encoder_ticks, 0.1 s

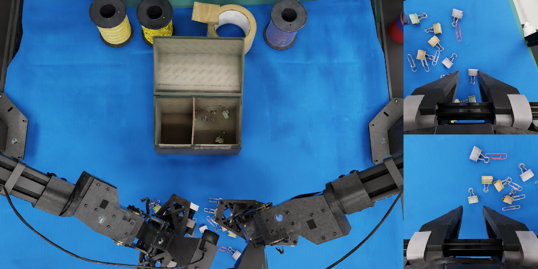R joints 25 20 14 1 57 -51, -165 -102 42, 0 0 -100, 27 96 0, 27. L joints -25 22 18 2 23 -3, -209 23 37, -19 -42 -89, -91 41 -1, 27. Camera -159 11 781, 23 -2 -97, 1 -100 2
2329,2271,2207,2055,2694,1473,27,1759,2293,2250,2069,2310,2019,27

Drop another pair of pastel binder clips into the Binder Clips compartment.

2328,2281,2201,2058,2696,1460,28,1755,2294,2248,2071,2305,2019,28
